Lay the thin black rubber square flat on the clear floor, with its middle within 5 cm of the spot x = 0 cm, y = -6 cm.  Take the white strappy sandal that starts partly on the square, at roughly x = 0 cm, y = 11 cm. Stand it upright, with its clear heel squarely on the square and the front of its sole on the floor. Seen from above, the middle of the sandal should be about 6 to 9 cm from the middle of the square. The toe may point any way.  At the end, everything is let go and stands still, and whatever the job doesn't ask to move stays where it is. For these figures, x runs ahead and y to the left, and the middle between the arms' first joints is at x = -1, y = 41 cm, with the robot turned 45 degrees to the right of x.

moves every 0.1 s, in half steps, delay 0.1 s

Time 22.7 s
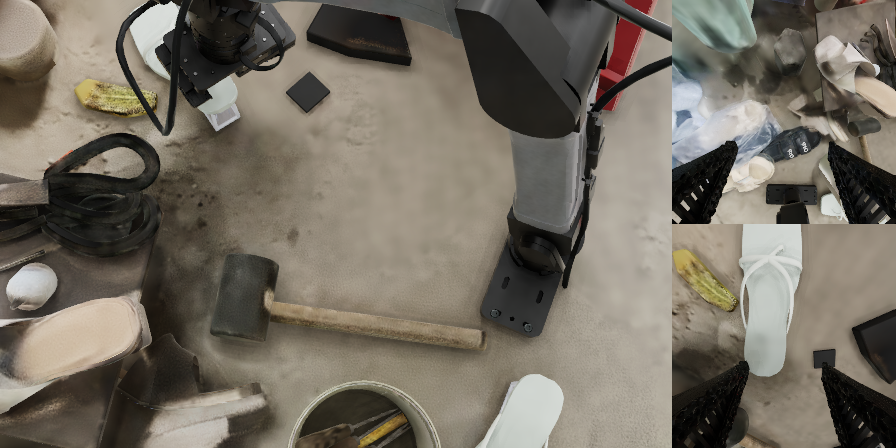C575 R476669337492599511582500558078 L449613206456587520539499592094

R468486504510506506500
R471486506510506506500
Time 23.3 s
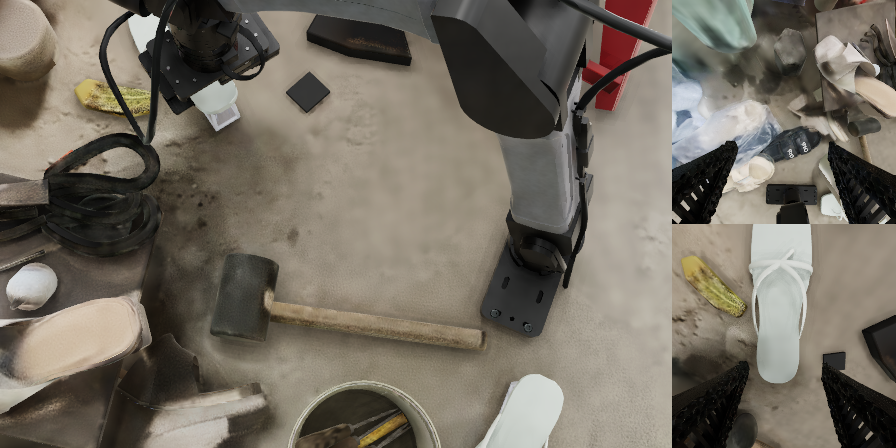C575 R472670336492599513583500556078 L449613206456587520539499592094

R484482509510502506500
R484482509510502506500
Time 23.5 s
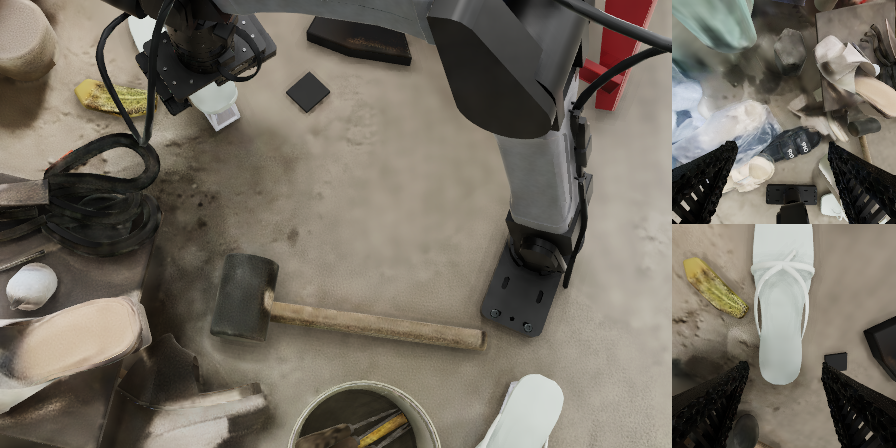C575 R472670336492599513583500556078 L449613206456587520539499592094

R484482509508502506500
R486482508507502504500
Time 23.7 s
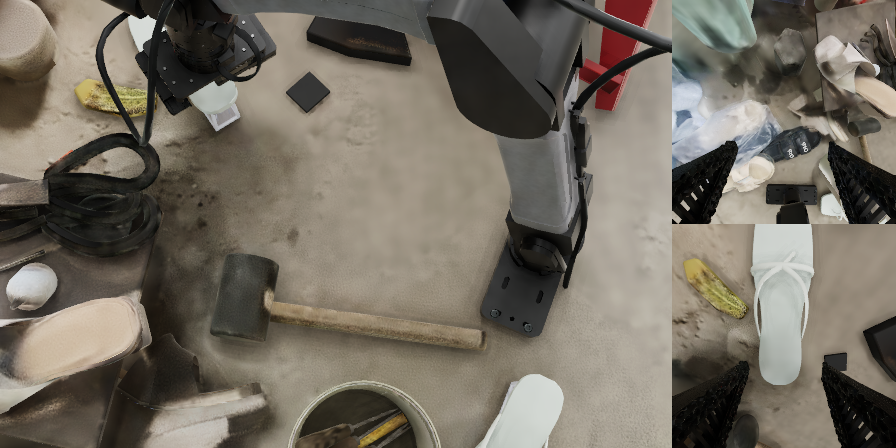C575 R472670336492599514583500555078 L449613206456587520539499592094

R486484508507502504500
R489486507505502505500
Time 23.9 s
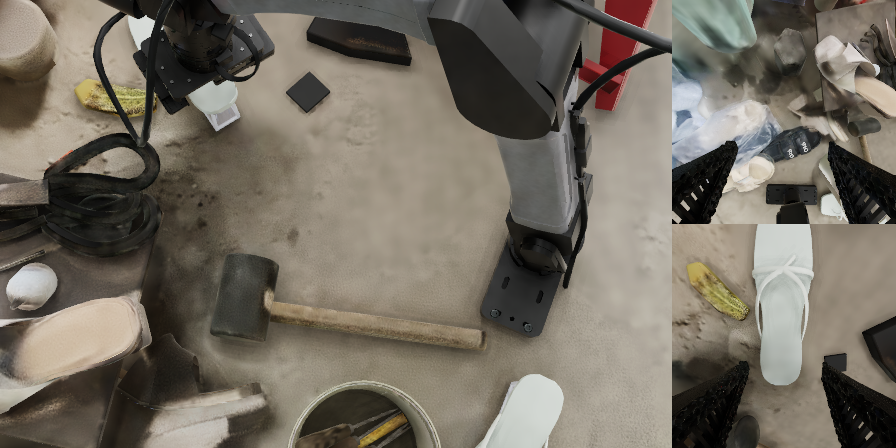C575 R471669337491598515583500555078 L449613206456587520539499592094

R495494503
hold
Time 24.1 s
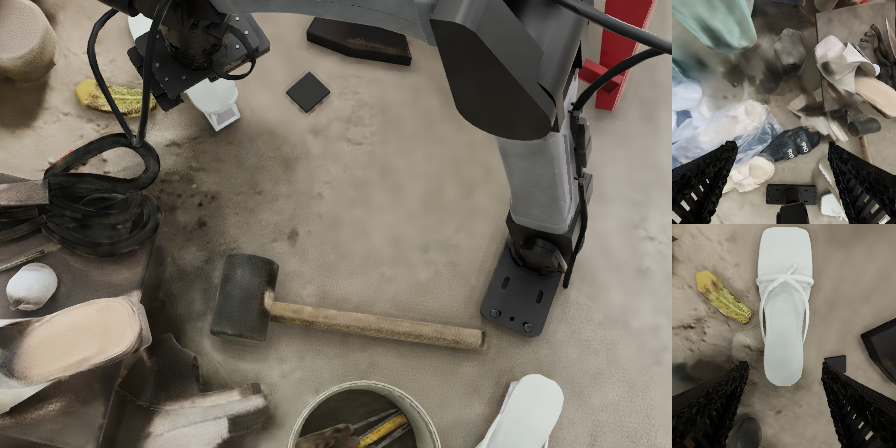C575 R470669337490598516584500555078 L449613206456587520539499592094

hold
hold
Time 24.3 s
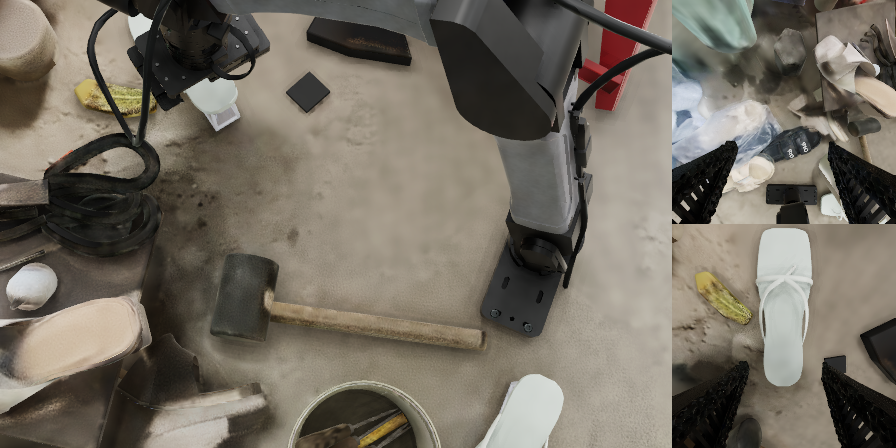C575 R470669337490598517584499555078 L449613206456587520539499592094

R498516501
R498532501
R502544499
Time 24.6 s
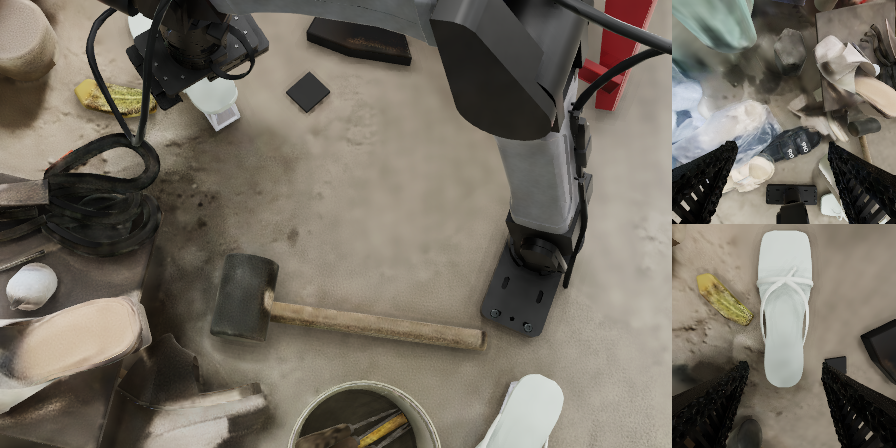C575 R469669338489598517584500554078 L449613206456587520539499592094

R509544495
R511544495498498494500
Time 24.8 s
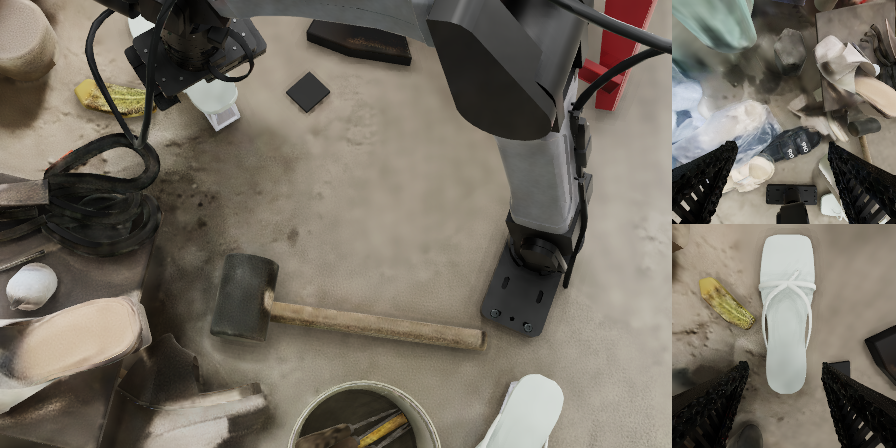C575 R469671338488598518584501554078 L449613206456587520539499592094

R507542496
R509546495497498495500
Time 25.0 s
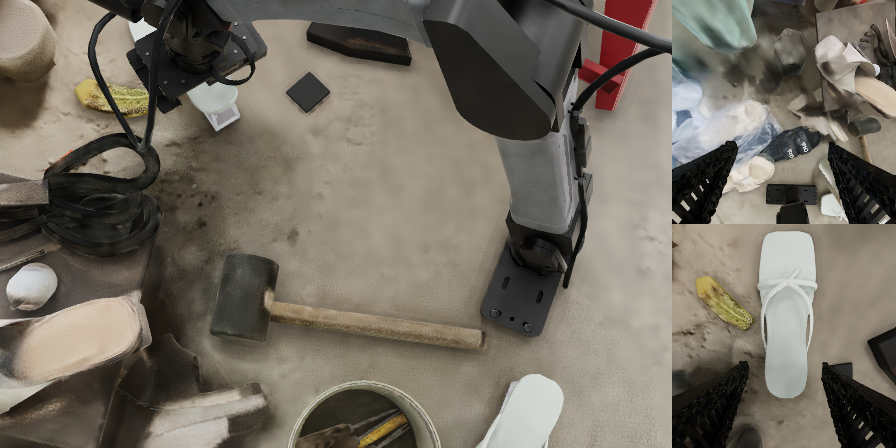C575 R468671338487597518584501554078 L449613206456587520539499592094

R512548493496498493500
R512544493496498493500
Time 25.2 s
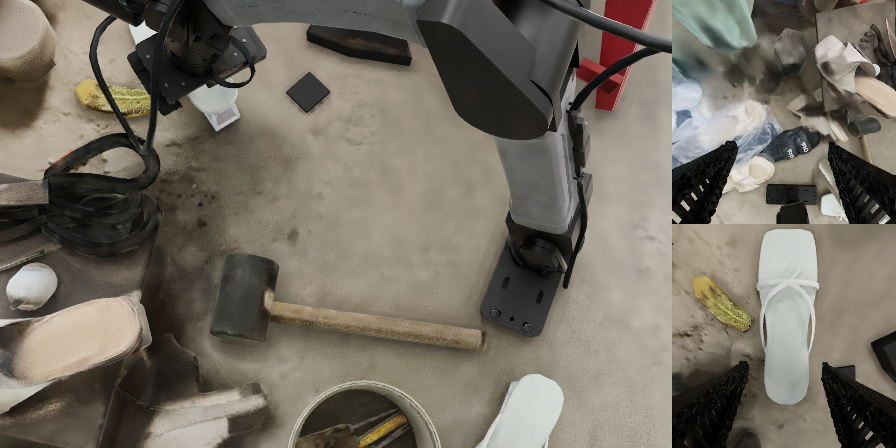C575 R468674338487597518584501554078 L449613206456587520539499592094

R512542493496498493500
R512544493497498495500
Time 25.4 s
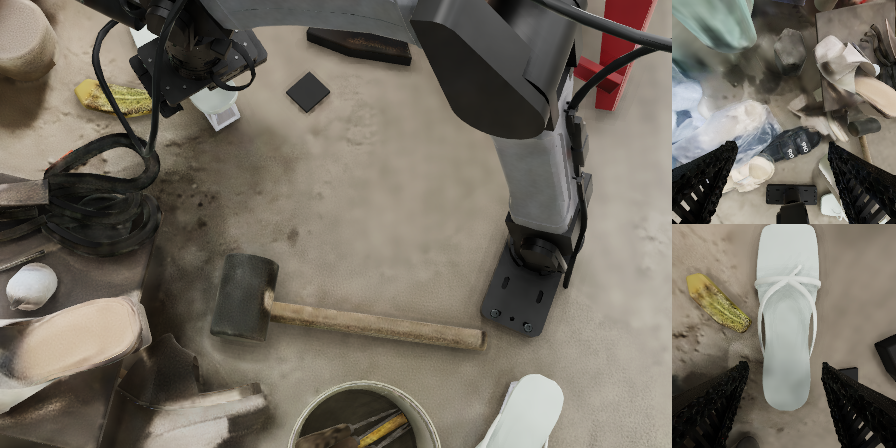C575 R468675338487597518584501554078 L449613206456587520539499592094

R514538492496498493500
R514534492496498493500
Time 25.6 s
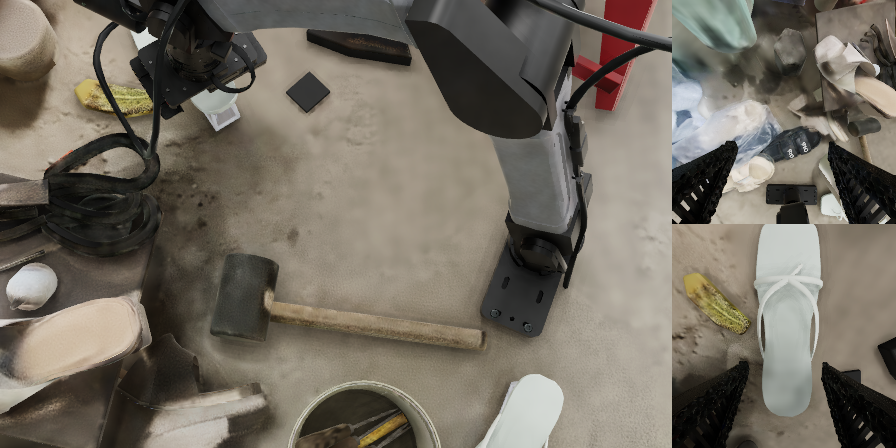C575 R468677338487597518584501554078 L449613206456587520539499592094

R512526493497498495500
R512524493497498495500
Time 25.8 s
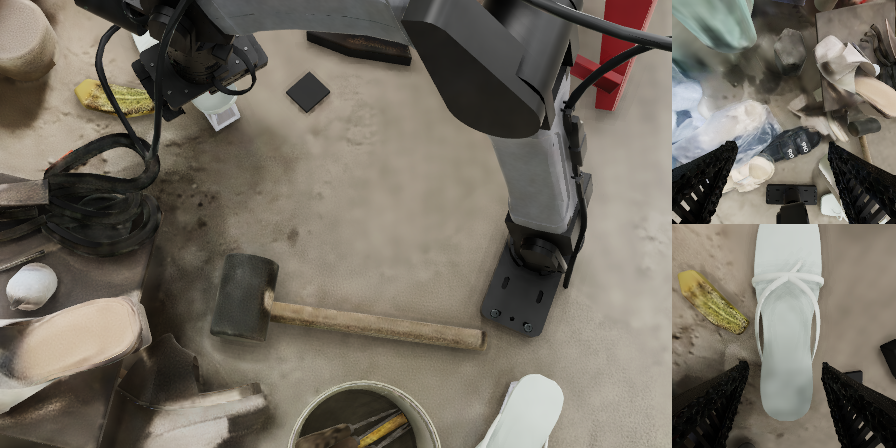C575 R468677339487597518584501554078 L449613206456587520539499592094

R514524490496498493500
R516524490496498493500
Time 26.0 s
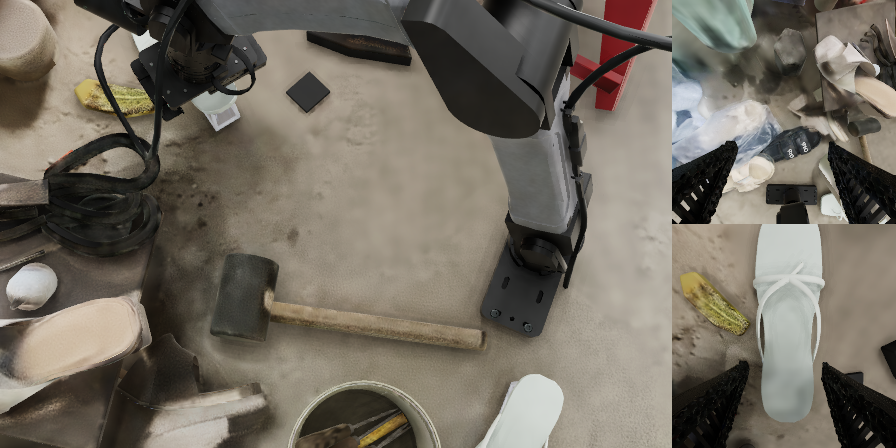C575 R468677339487597518584501554078 L449613206456587520539499592094

R514522492496498493500
R511516493
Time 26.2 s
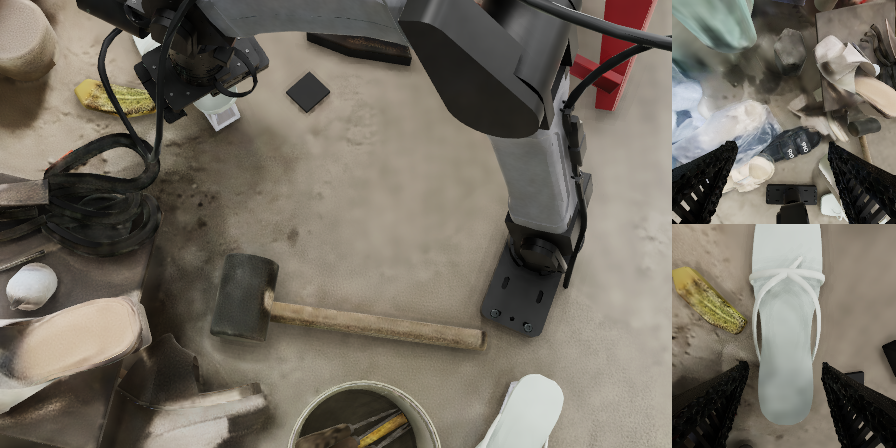C575 R469678338488598518584500554078 L449613206456587520539499592094

R503506495
R501502496
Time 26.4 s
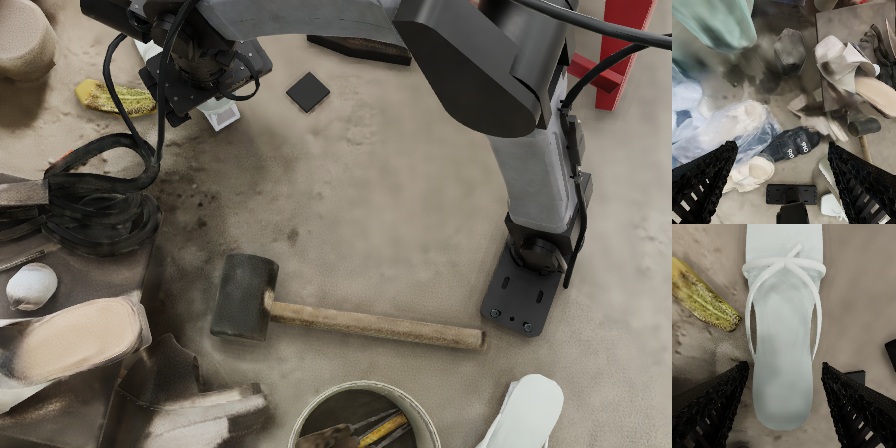C575 R470680338490598517584499554078 L449613206456587520539499592094

hold
hold
R501500498500500500460
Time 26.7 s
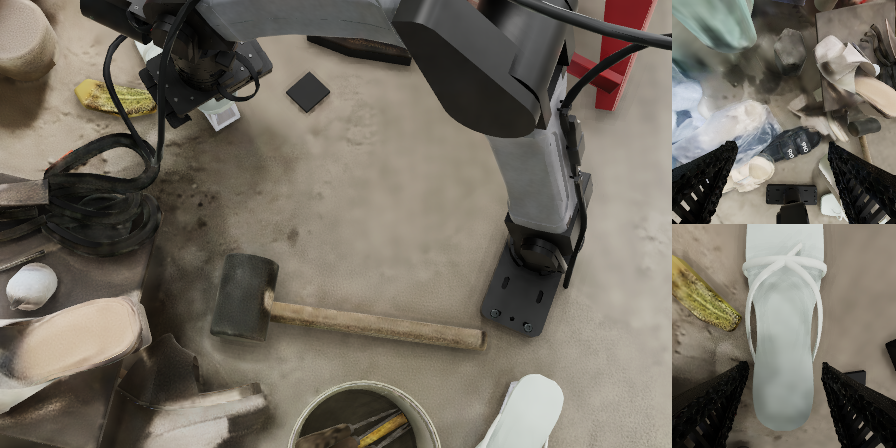C575 R469680338490598517584499555078 L449613206456587520539499592094

R501500498500500500460
R500500500500500500460
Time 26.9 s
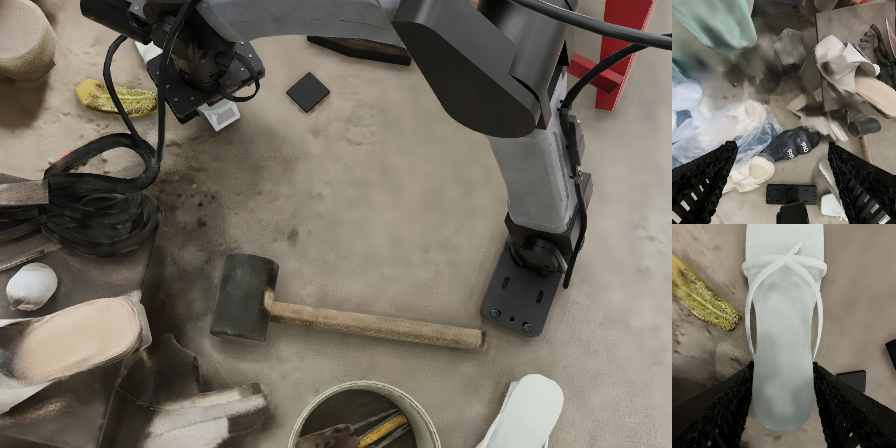C575 R470680338490598517584499555055 L449613206456587520539499592094

R500498500500500500460
R500498500500500500460
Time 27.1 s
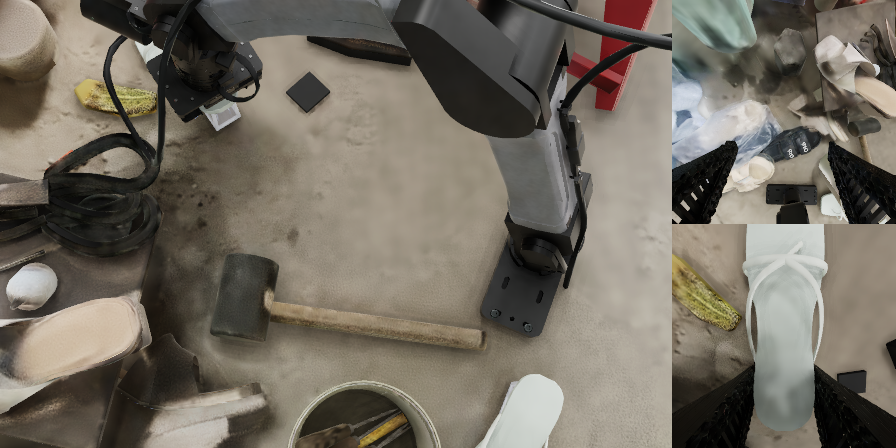C575 R470680338490598517584499555051 L449613206456587520539499592094

R500498500500500500460
hold
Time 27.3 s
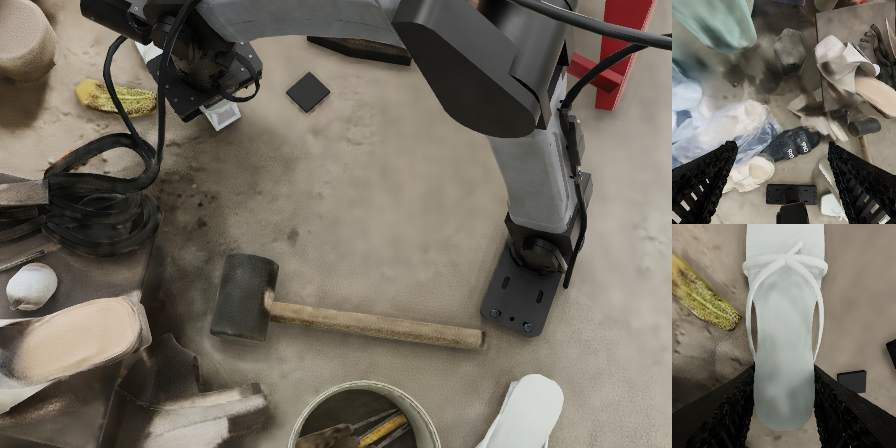C575 R470680338490598517584499555051 L449613206456587520539499592094

hold
R500486500
R500470500
R529446507498494501490
R556422516498488501490
R582424519498482499490
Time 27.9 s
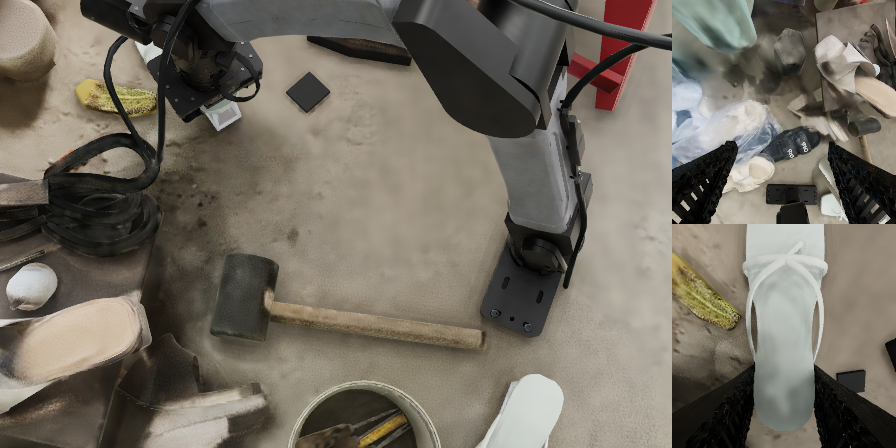C575 R471679337491598516582498557051 L449613206456587520539499592094

R594432526499482502490
R585448525499482504490
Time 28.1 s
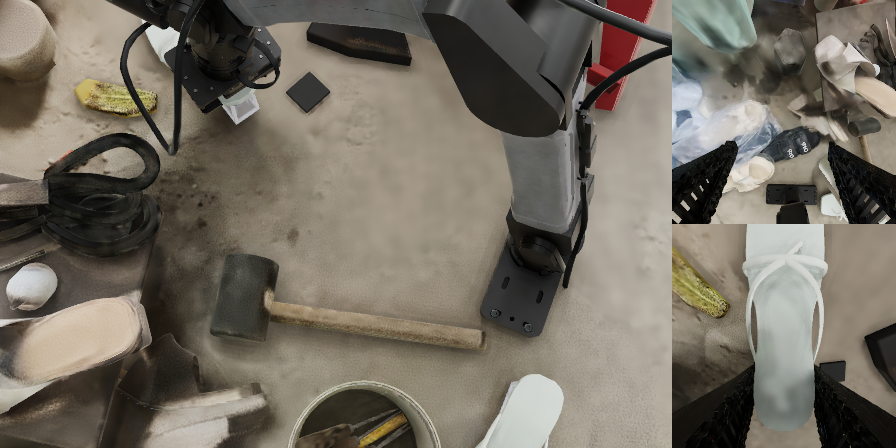C575 R479675340492599515581498559051 L449613206456587520539499592094

R562462514499482504490
R542474509500482506490
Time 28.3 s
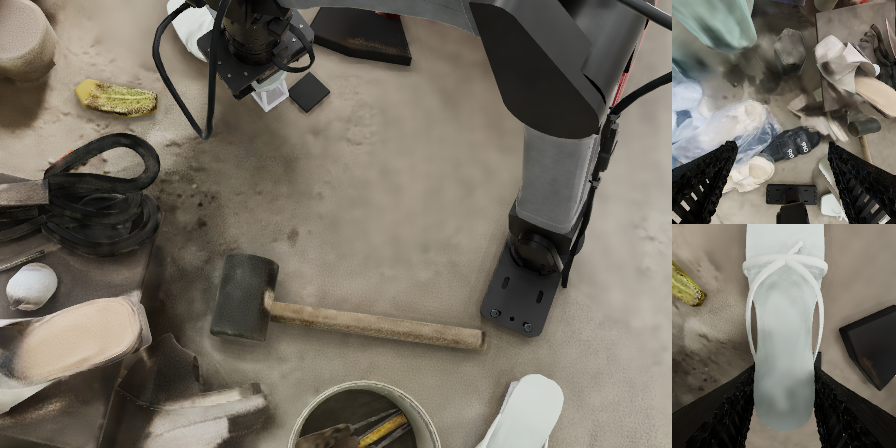C575 R487675342494599514579496561051 L449613206456587520539499592094

R529480507500484508490
R523482510501488510490
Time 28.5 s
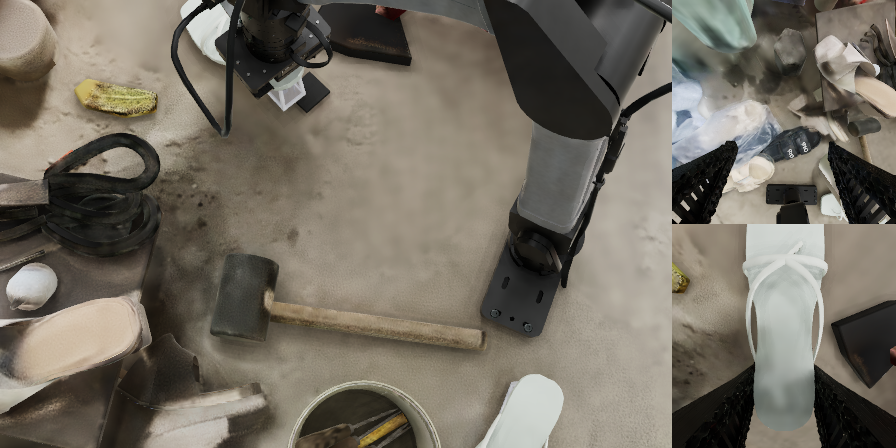C575 R490676341496599512576496564051 L449613206456587520539499592094

R516478512504492514490
R506474515506492515490
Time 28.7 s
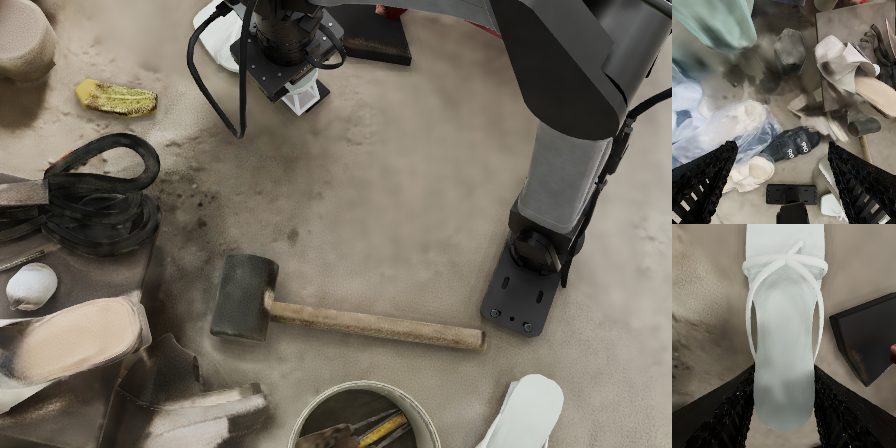C575 R493677341496599510575496566051 L449613206456587520539499592094

R506474515506494515490
R504476515504494514490
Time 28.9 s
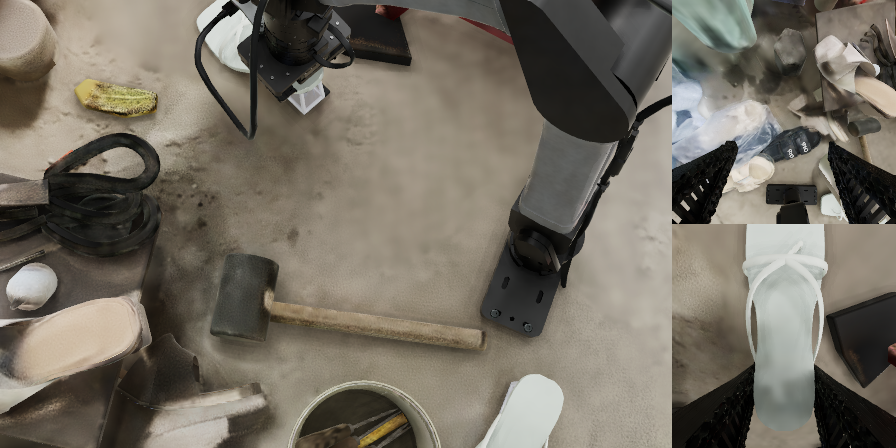C575 R494677342495599511574496567051 L449613206456587520539499592094

R506478515504496514490
R507480512503496512490
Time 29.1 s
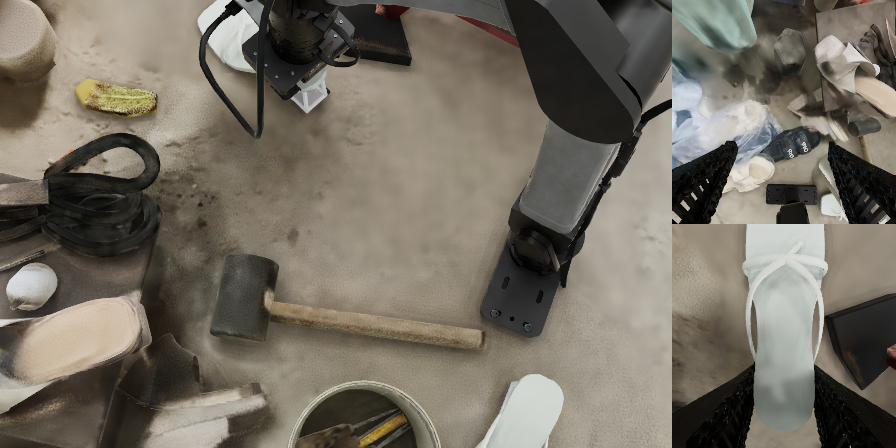C575 R495678342494599510573497568051 L449613206456587520539499592094

R507480511505498509490
R503478510505498509490
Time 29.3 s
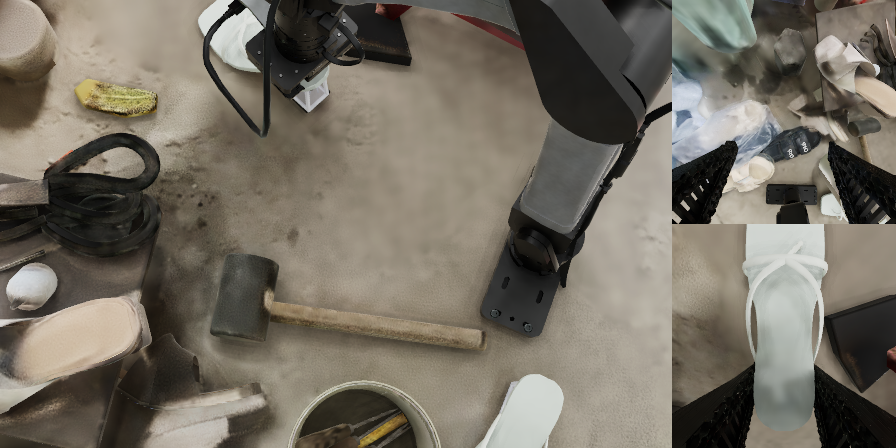C575 R495678343493599510573498569051 L449613206456587520539499592094

R500478508505500509490
R502478508504500507490
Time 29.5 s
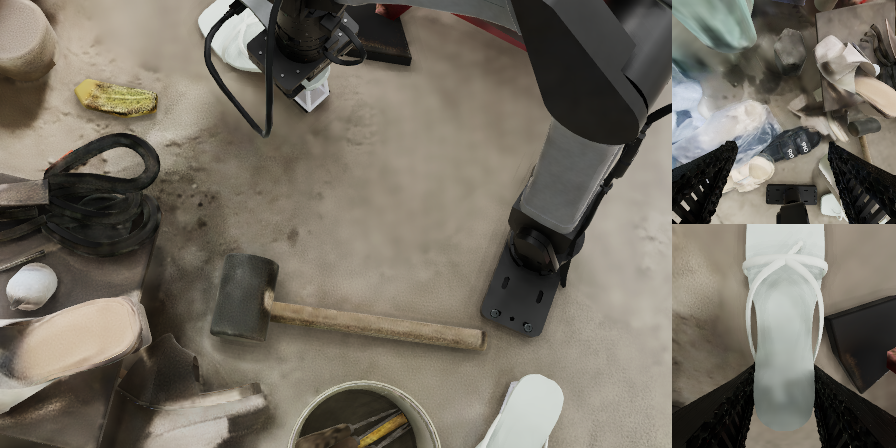C575 R495678343492599511572498569051 L449613206456587520539499592094

R502476508502500508490
R502476508502500508490
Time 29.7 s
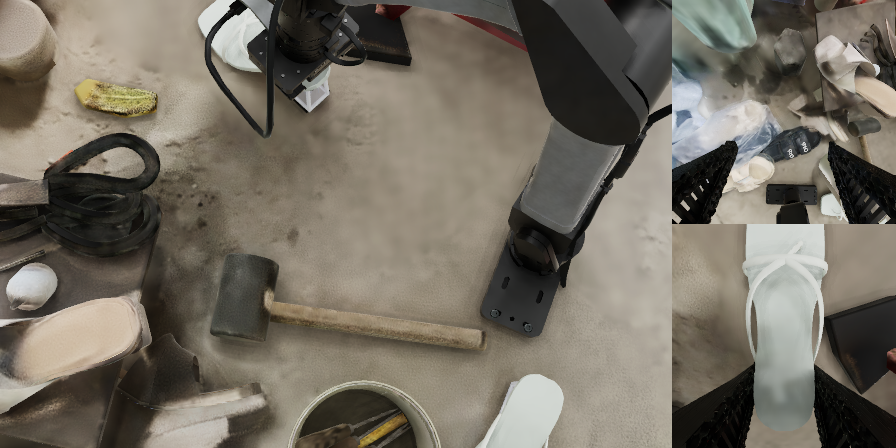C575 R495678343492599511572498569051 L449613206456587520539499592094

R500478506502500508490
R497480503503500505490
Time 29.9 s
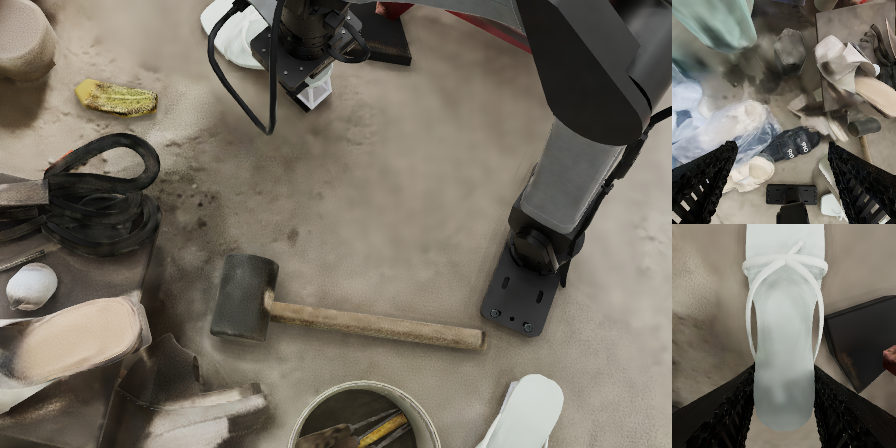C575 R496677344491599512573498569051 L449613206456587520539499592094

R494486500
R496494499
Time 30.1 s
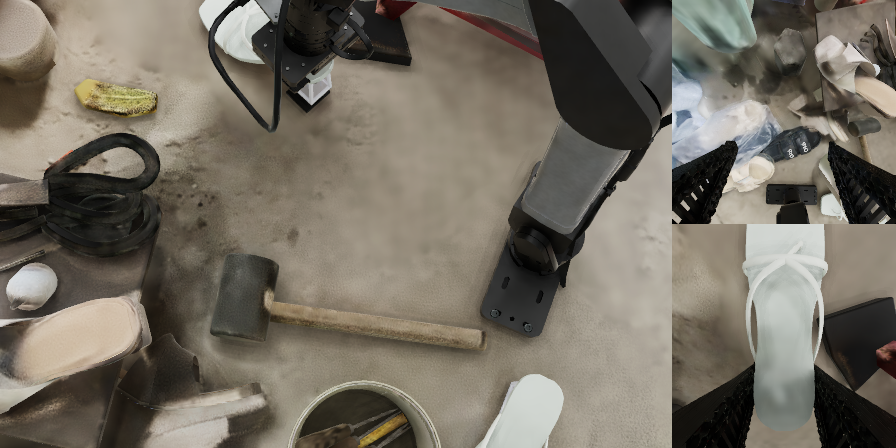C575 R496676344490599512573499569051 L449613206456587520539499592094

R496496499
R496496499
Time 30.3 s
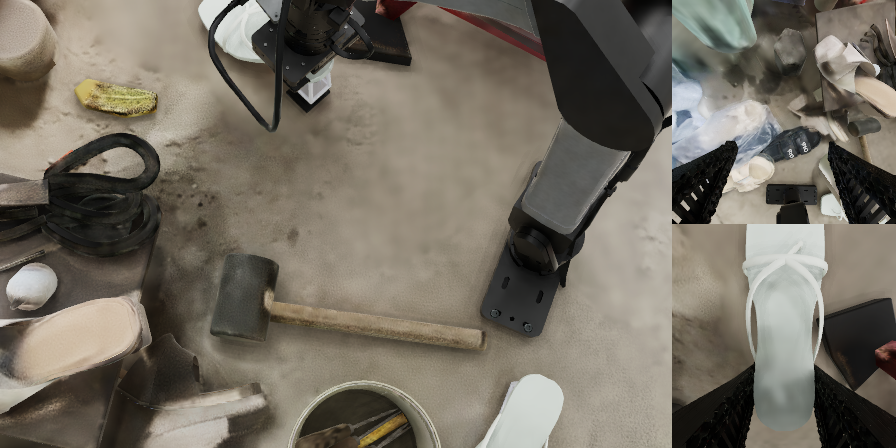C575 R496676344490599512573499569051 L449613206456587520539499592094

R496496499
R496496499
R496496501
R496496501
R496496501
R494496502
R495496503
R497496503
R497498503
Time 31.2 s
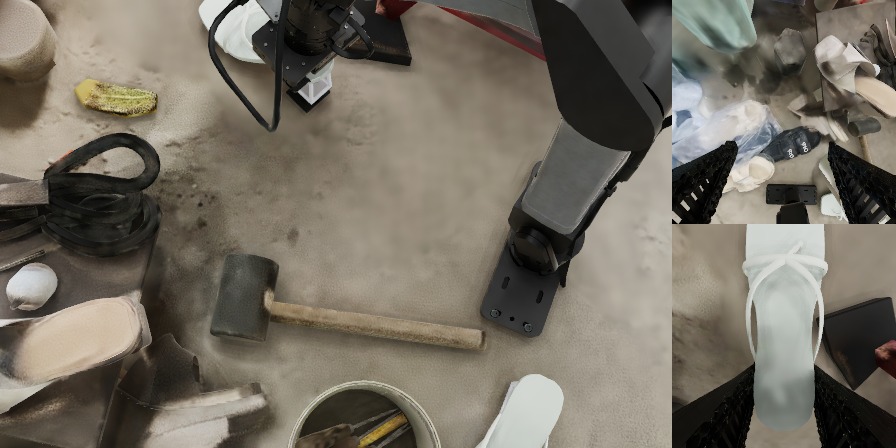C575 R496676344490599512573499569051 L449613206456587520539499592094

hold
hold
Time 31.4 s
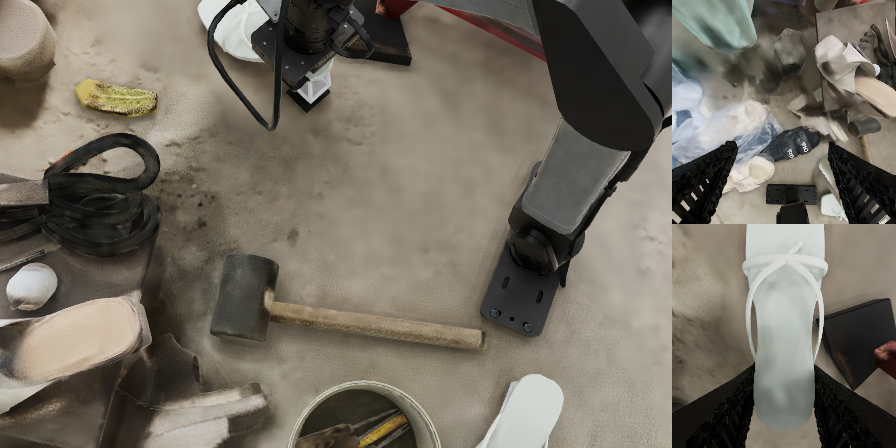C575 R496675344490599512573499569051 L449613206456587520539499592094

R499506502
R499512502
R500512500
R500518500
R500524500
R500524500
R500524500
R500524500
R500524500
R502522499
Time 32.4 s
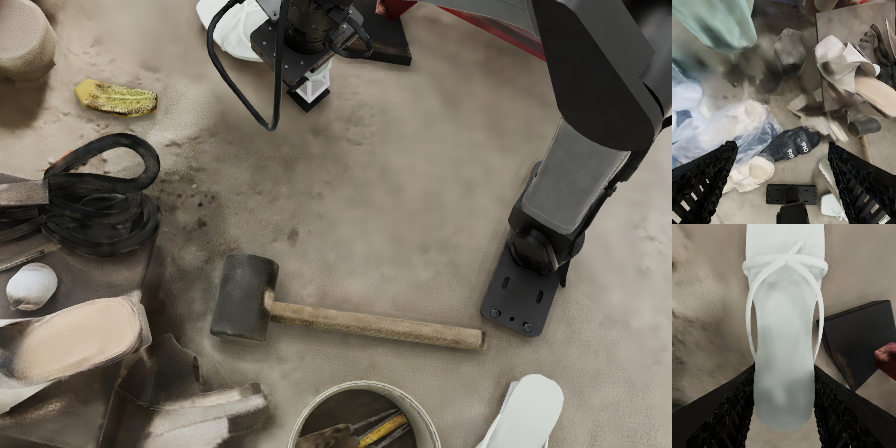C575 R495676344489599513573499569051 L449613206456587520539499592094

R502520499
R502514499
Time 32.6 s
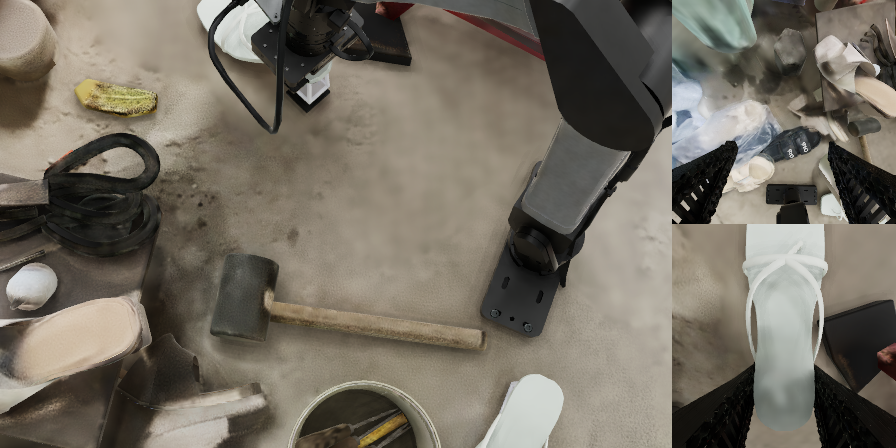C575 R496677344489599513573499569051 L449613206456587520539499592094

R502510499
R502506499
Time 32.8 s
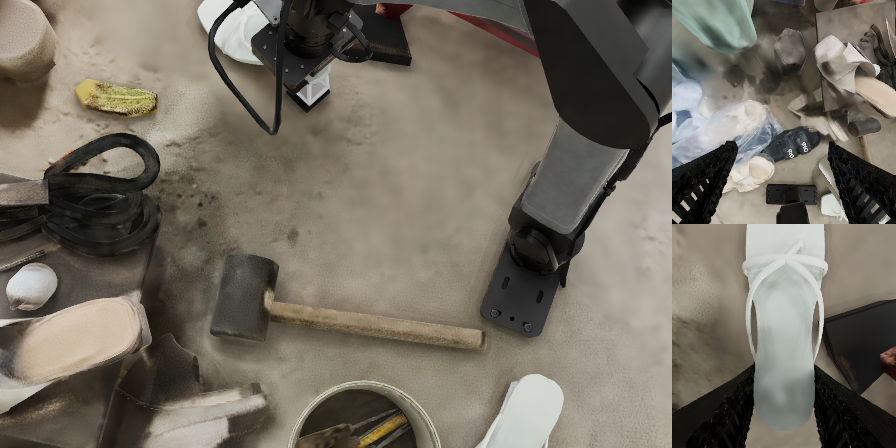C575 R495678344490599513573499569051 L449613206456587520539499592094

hold
hold
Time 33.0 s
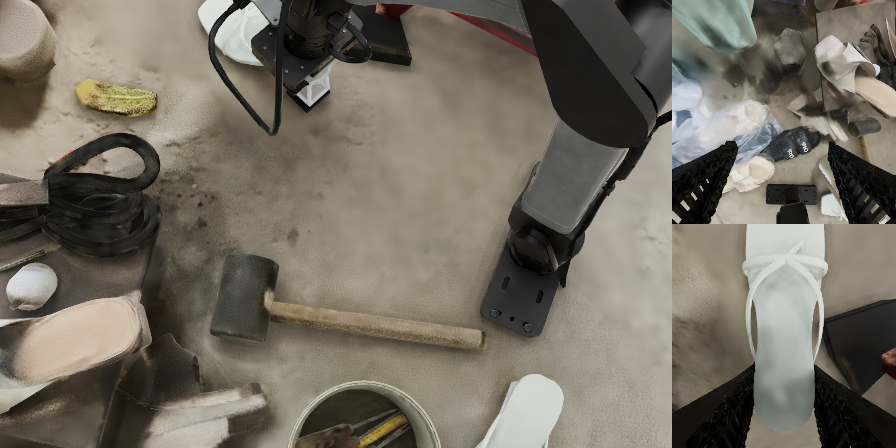C575 R495678344490599513573499569051 L449613206456587520539499592094

hold
R501500498500500500530
R501500498500500500530
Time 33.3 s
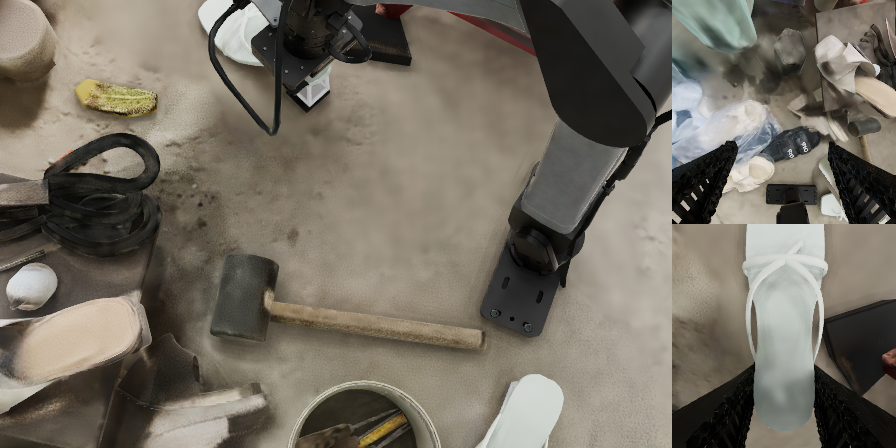C575 R495678344490599513573499569053 L449613206456587520539499592094

R501500498500500500525
R505502497
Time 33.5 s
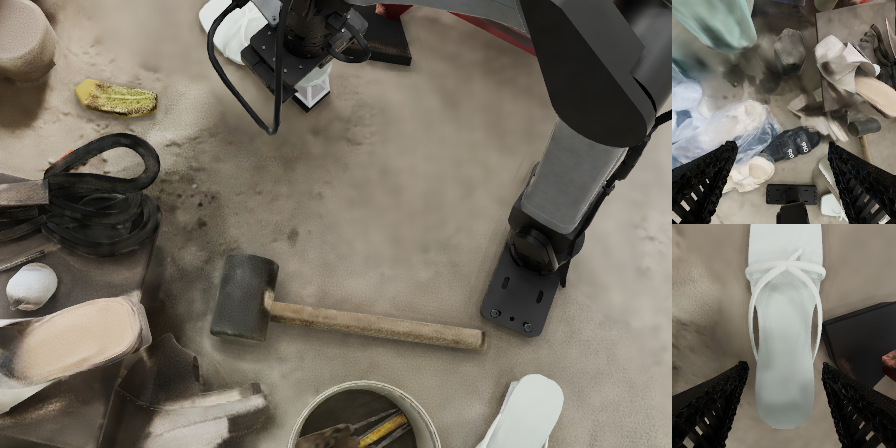C575 R495678345489598513573499569080 L449613206456587520539499592094

R507502496
R507502496
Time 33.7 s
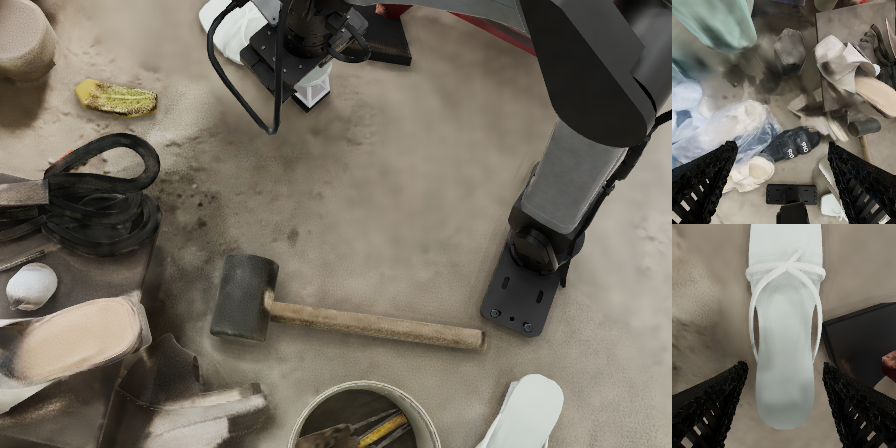C575 R495678345489598513573499569080 L449613206456587520539499592094

R505500497
R503466497
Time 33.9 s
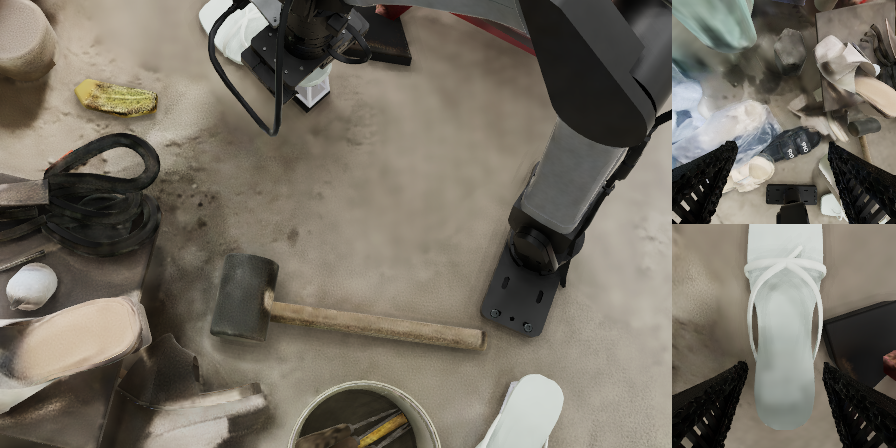C575 R495678345489599513573499569080 L449613206456587520539499592094

R503434497
R489402489
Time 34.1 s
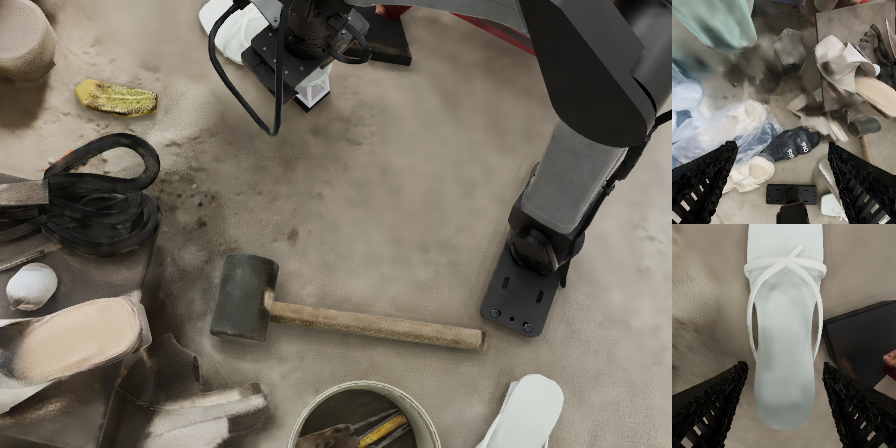C575 R496677344490599512573499569080 L449613206456587520539499592094

R476378480
R466398457
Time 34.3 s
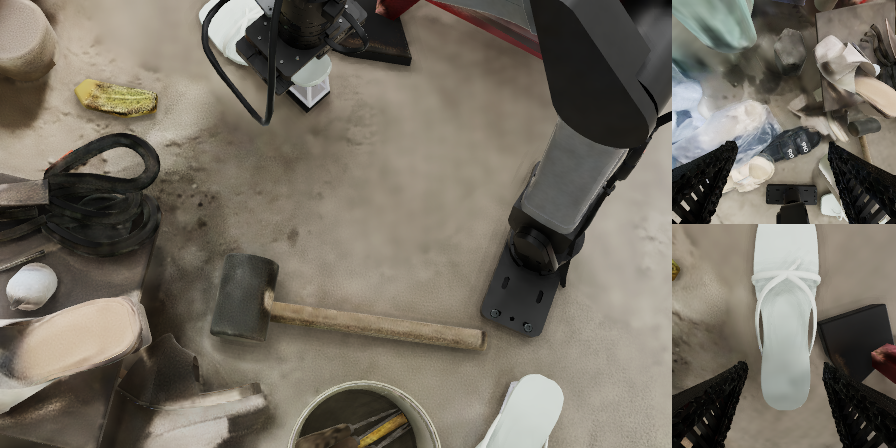C575 R492669345488598513572500569080 L449613206456587520539499592094

R468428442
R476456440496506493500
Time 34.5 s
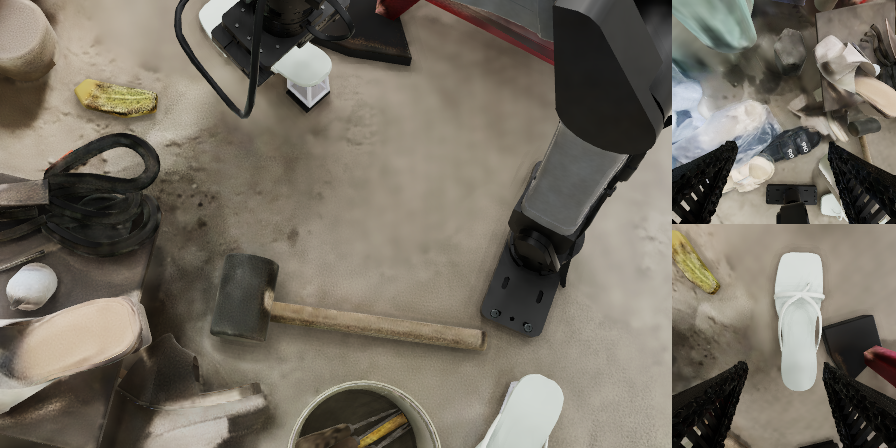C575 R488664342485598514571501571080 L449613206456587520539499592094

R490472463496508493500
R492478477498510492500
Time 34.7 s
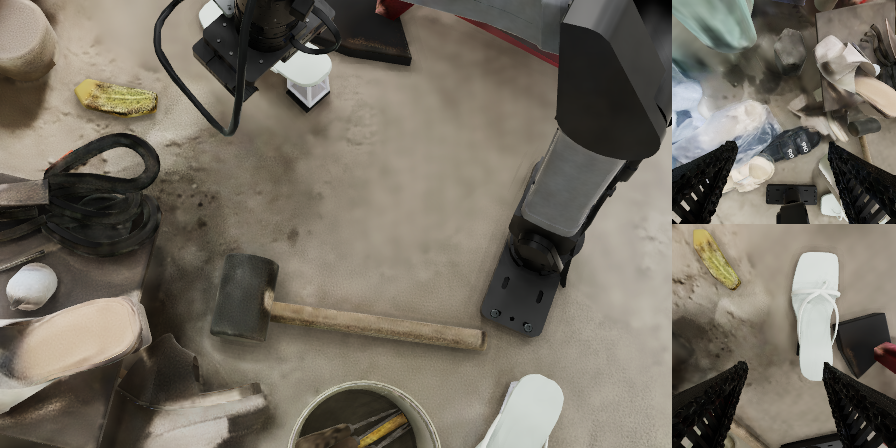C575 R485661336485598512570502572080 L449613206456587520539499592094

R490486480500508492500
R487490481500508492500
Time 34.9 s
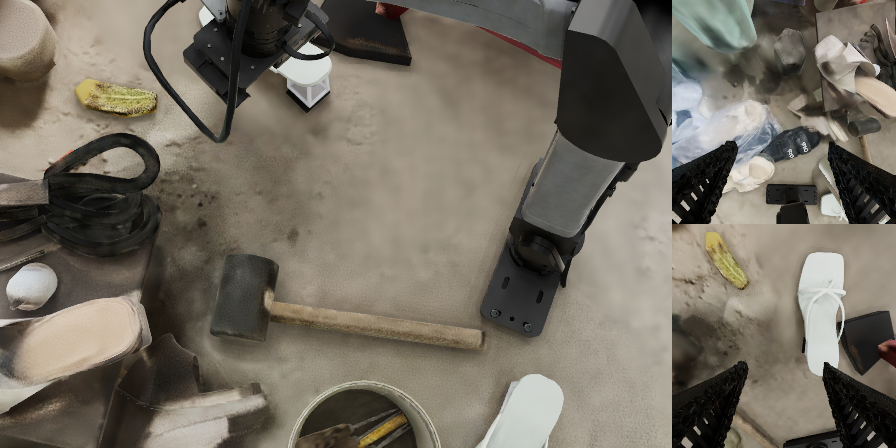C575 R484659334485598512571502571080 L449613206456587520539499592094

R487490481502506491500
R491490490502506493500
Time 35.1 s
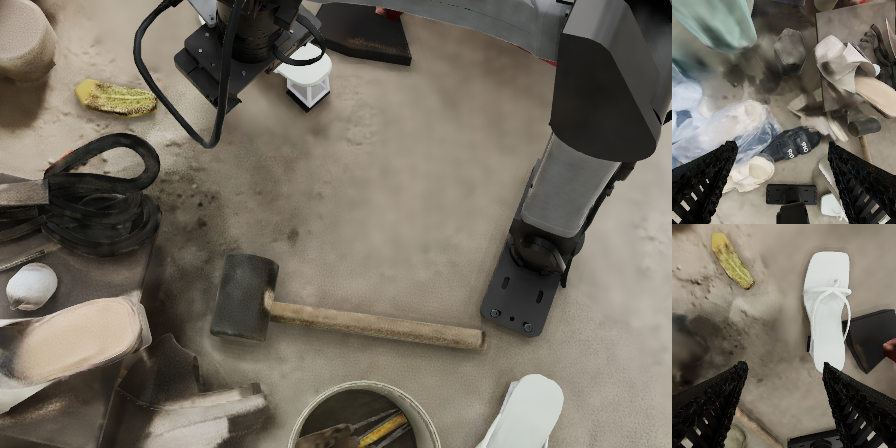C575 R481659331485598511571503571080 L449613206456587520539499592094

R495490495502506493500
R497492497504506493500
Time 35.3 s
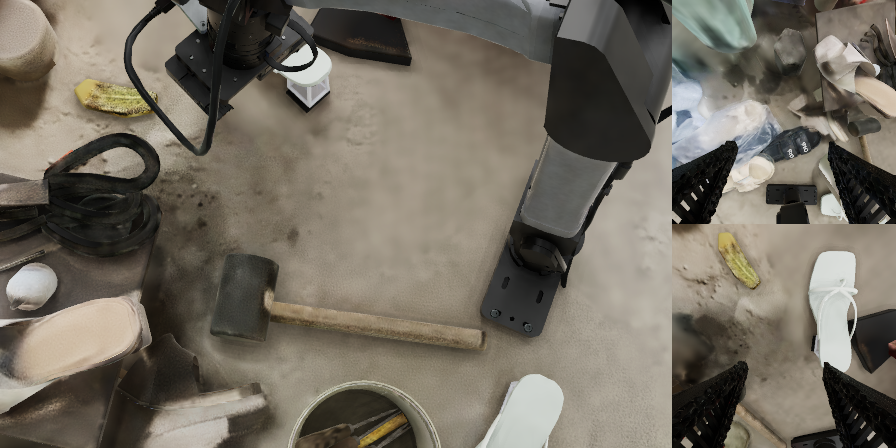C575 R480658330485598510571503570080 L449613206456587520539499592094

R495492495504506493500
R495492495504506493500
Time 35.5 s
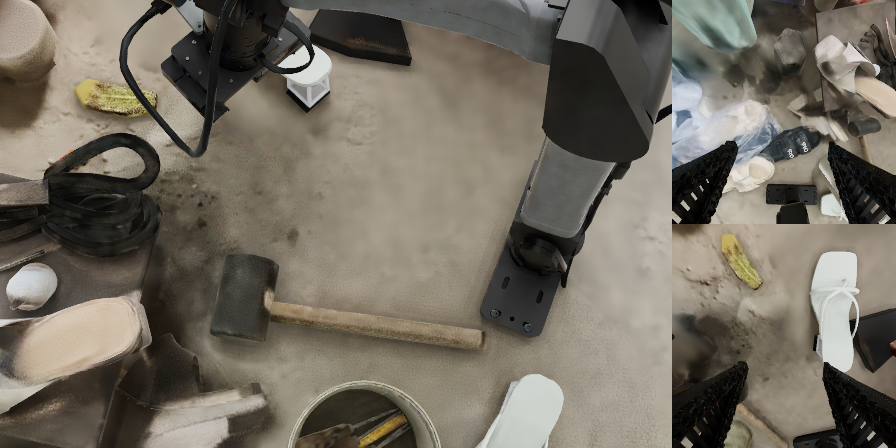C575 R479658329485598510571504570080 L449613206456587520539499592094

R498492501504506493500
R502494506504506493500
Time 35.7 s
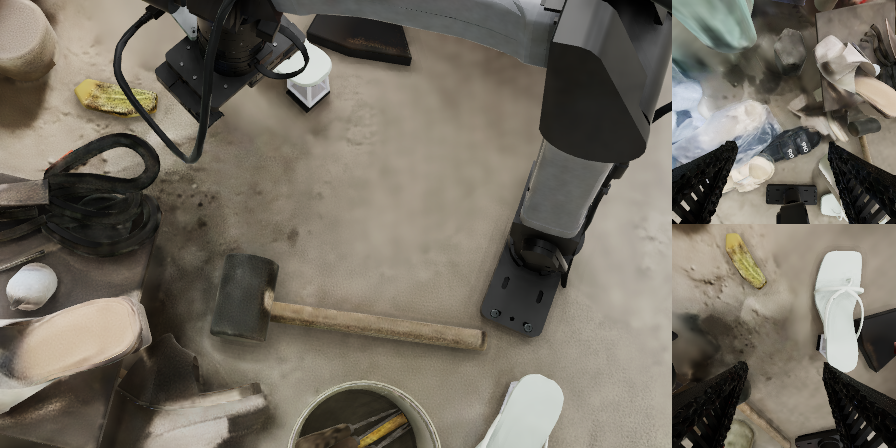C575 R478658328485598510571504570080 L449613206456587520539499592094

R506496509504506493500
R506496509506504492500
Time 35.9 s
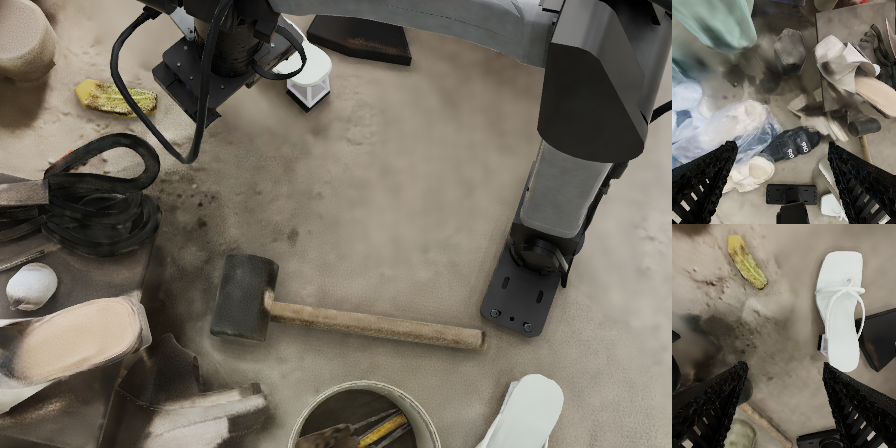C575 R478657328485598510571504570080 L449613206456587520539499592094

R506496509506504492500
R506496509506504492500
